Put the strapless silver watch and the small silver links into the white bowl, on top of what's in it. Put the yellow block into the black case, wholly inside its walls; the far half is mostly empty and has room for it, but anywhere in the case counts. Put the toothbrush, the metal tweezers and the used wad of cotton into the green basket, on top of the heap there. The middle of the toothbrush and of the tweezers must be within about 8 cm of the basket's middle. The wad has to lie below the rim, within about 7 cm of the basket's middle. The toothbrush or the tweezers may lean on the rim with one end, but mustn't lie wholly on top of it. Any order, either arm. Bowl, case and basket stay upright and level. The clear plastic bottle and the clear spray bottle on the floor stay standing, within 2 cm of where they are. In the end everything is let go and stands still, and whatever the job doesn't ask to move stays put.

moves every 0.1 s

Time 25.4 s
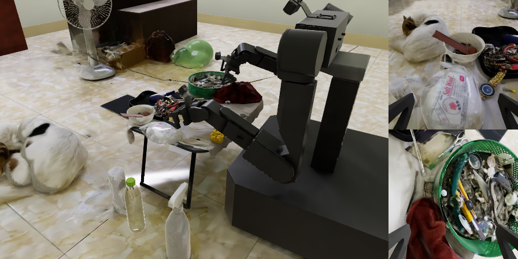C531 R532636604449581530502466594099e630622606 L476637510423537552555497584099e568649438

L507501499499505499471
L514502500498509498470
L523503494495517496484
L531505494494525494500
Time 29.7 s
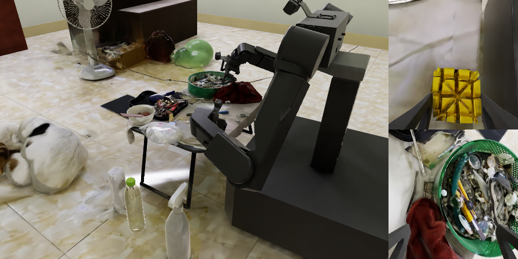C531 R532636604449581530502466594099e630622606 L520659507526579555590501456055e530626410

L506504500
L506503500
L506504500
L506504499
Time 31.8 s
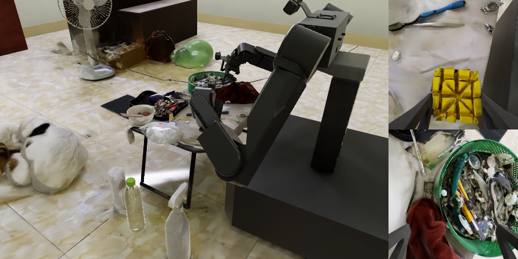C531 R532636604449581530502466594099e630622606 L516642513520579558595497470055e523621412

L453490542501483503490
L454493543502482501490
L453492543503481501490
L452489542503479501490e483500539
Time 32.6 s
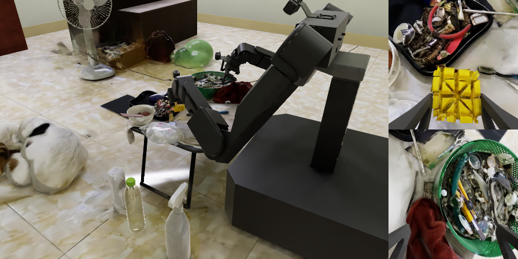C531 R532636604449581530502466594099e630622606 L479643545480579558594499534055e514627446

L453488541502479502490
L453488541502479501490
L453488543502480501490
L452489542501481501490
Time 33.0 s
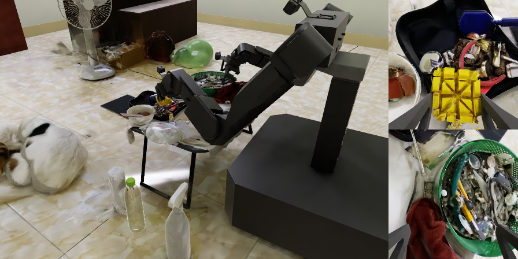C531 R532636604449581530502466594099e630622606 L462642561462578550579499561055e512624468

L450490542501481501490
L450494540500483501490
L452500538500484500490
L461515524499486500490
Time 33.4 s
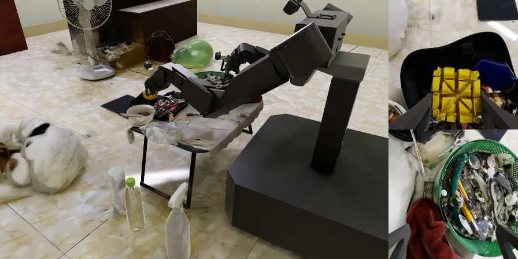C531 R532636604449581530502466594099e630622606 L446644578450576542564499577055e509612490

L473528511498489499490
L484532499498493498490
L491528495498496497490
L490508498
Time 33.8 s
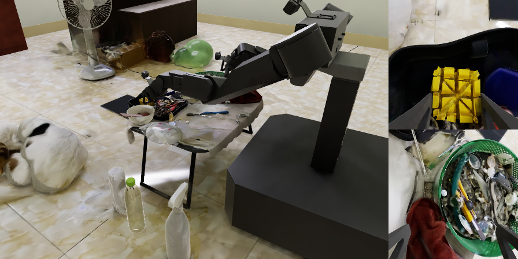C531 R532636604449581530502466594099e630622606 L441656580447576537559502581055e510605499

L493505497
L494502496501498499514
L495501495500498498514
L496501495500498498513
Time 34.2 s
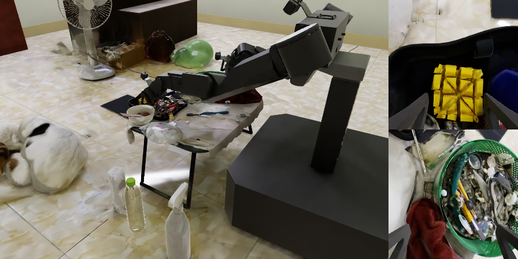C531 R532636604449581530502466594099e630622606 L441657579447577536558502581066e509603500

L495496499
L495493501
L495493501
L495492501
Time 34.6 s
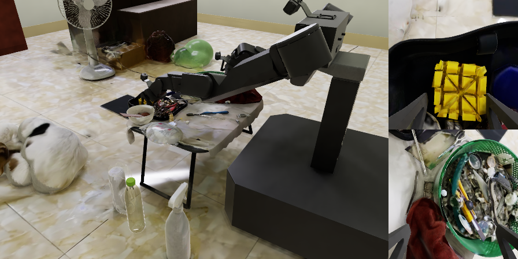C531 R532636604449581530502466594099e630622606 L441659579447577535557501582067e509603500

L496494501
L496494500
L496494500
L496494501
L496495500
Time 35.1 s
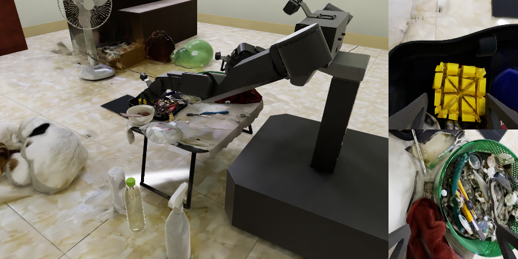C531 R532636604449581530502466594099e630622606 L441658579447577536557501582067e509603500

L497497499
hold
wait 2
L501490499
L502478499
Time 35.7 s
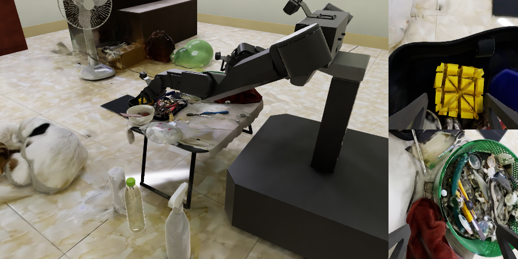C531 R532636604449581530502466594099e630622606 L441656579449579535557501582067e509602500

L507455498501503501500
L516451491499505500500
L534466484499508501461
L551482481497510499461
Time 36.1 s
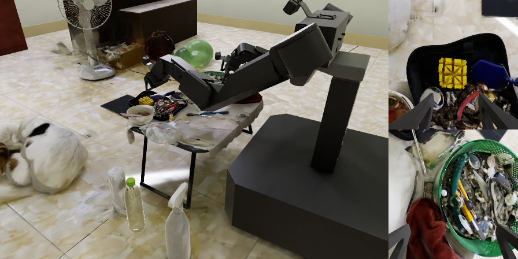C531 R532636604449581530502466594099e630622606 L450638576456582537562498578042e508610491

L563499480496511498476
L563505479495512497500
L561502478495513497500e507522469
L558501477495513497500e503516470
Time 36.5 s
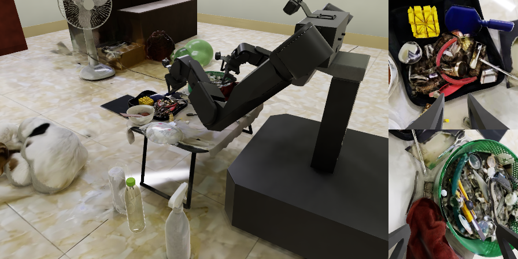C531 R532636604449581530502466594099e630622606 L473639568467587536572499569027e512620481

L560503477493514497500
L563507478492515495500
L565508479492515495500
L549502471489515503500
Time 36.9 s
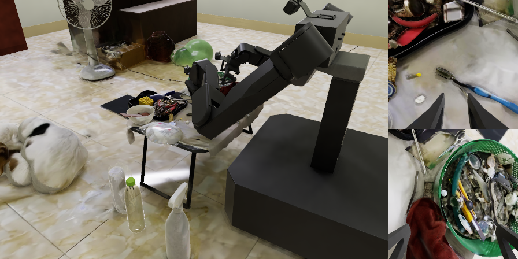C531 R532636604449581530502466594099e630622606 L501644558486595528584497554027e505615471

L552492478493516500500
L561497480492517500500e476459509
L563502477491516499500e483464516
L558501476492515500500
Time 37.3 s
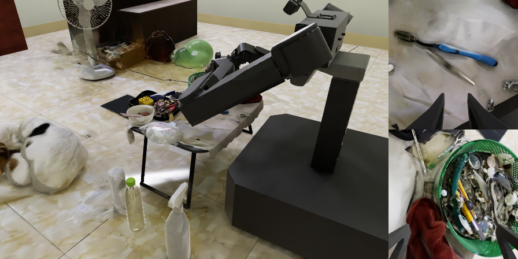C531 R532636604449581530502466594099e630622606 L524643550494598519593499538027e496601474

L556506478494513500500
L558513480494512499500e504492527
L550517487495511498500e507497527
L536517492497510500500
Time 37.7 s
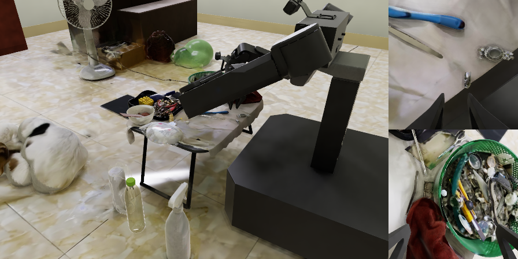C531 R532636604449581530502466594099e630622606 L542648543497599512596499526027e497598481

L520517493498505500500
L516515495499504499500
L513510498e503499509
L510508498e502497509
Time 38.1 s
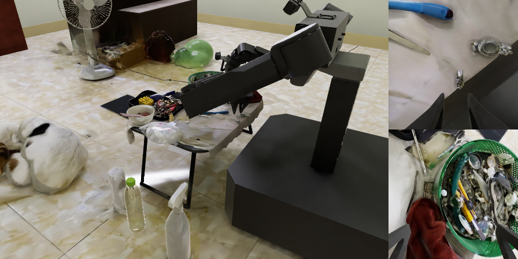C531 R532636604449581530502466594099e630622606 L545653541499599511597498525027e498599483

L506502499
L501497504
L502497503
L502498503
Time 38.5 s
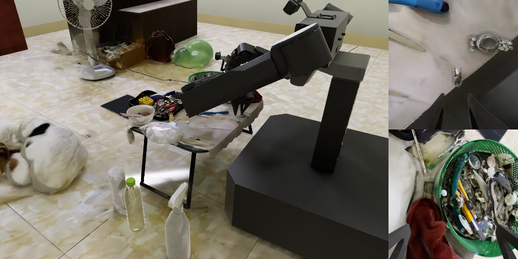C531 R532636604449581530502466594099e630622606 L547654541499600509597499523027e498598484

L502498502
L502499501
hold
hold
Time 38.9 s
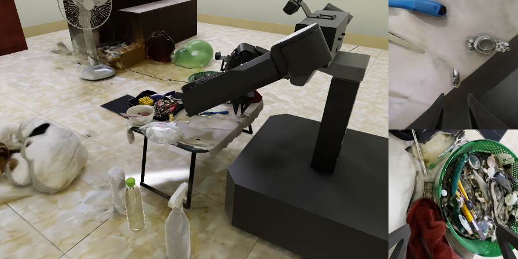C531 R532636604449581530502466594099e630622606 L547653541499600510597499522027e498598485

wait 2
L500510502
L500520505
L500528502e505507505
L501534498497497500500e506509504
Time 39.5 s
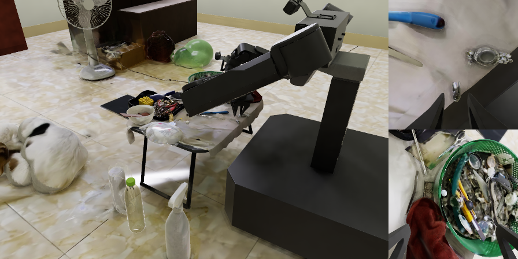C531 R532636604449581530502466594099e630622606 L547658544498599513598500521027e499599485

L501527494496498500500
L500519498498498499500
L502514496498498499500
L501511496498498499500e501500503
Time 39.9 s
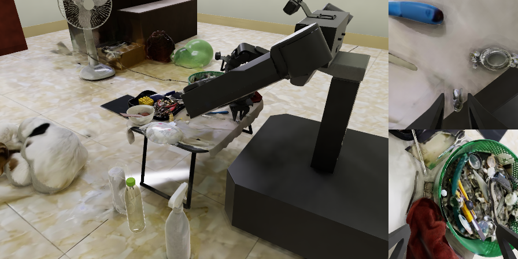C531 R532636604449581530502466594099e630622606 L547663544497599513598500522027e500600486

L502509496498499499473e500499503
L501506495497499499473
L498502501499499500487
L498502500499499500490
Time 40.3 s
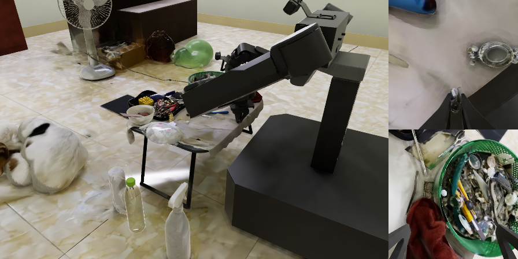C531 R532636604449581530502466594099e630622606 L548665542498599511598499522012e500600486

L498502501499499500489
L498502500499499500489
L498502500
L498502499
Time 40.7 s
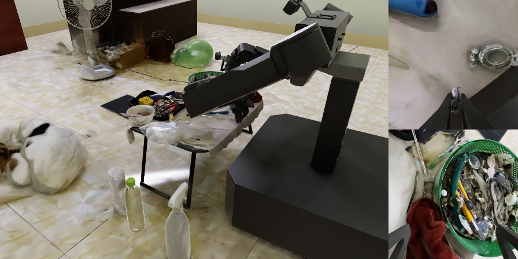C531 R532636604449581530502466594099e630622606 L548665543498599511598500522012e500600487

L498502499
L499502499
L499502499
L499502499
L499501499
L499501499
hold
L499501499
L499501499
L499501499
L499501499
L500490499
L501479499
L503456501502501500490
L508437502504502499490
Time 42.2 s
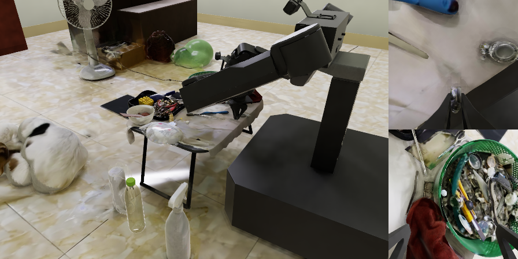C531 R532636604449581530502466594099e630622606 L545656541496600507596502527012e497594487

L493437506507503499490e482450502
L475447505507502500490e478450485
L447468502507498503490
L435487497506495501490
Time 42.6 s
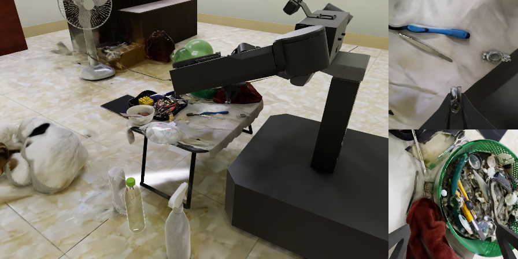C531 R532636604449581530502466594099e630622606 L533639545496599516597500524012e490579482

L430498495504492501490
L430499499505492501490e488489456
L432498499505492501490
L427495499505491504490
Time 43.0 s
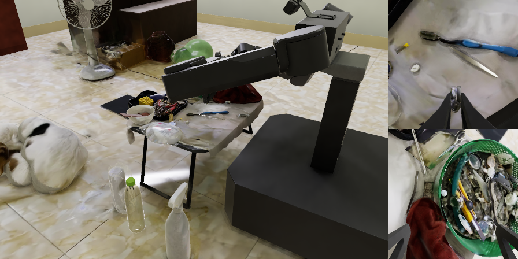C531 R532636604449581530502466594099e630622606 L507641545493597522595499531012e486576466

L427494500506491503490
L429495499506492502490
L426495498506491503490e499501478
L425494497505491503490e500502484
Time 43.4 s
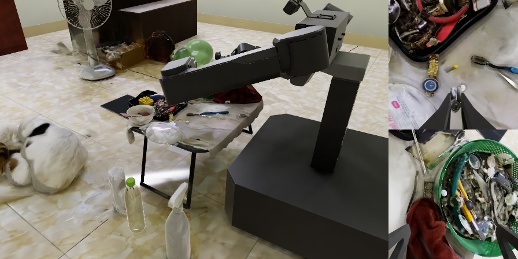C531 R532636604449581530502466594099e630622606 L484640546490595528593499537012e485574458

L426497498505492503490
L429503494504492503490
L429503494503492503490
L433504497503493502490
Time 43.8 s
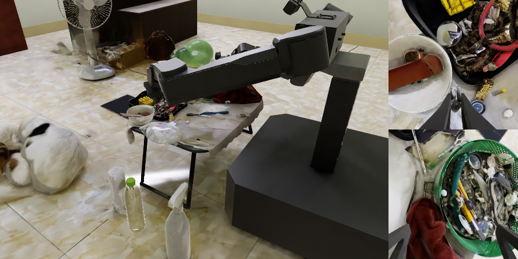C531 R532636604449581530502466594099e630622606 L453642545483593533590501544012e485575458

L448514502503494501490
L464521506503496501490e505515522
L484525504e505518517
L497531500
